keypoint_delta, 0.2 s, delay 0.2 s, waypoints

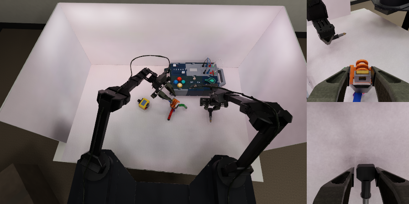R 347 874 351, 14 99 -3, 98 -14 -13, 29. L 100 777 383, 73 37 -57, -62 1 -78, 29. Camera 922, -1 91 42, 100 1 0

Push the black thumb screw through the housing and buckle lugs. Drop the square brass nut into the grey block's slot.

R501500500511499498489502501 L491491506495498495501498501
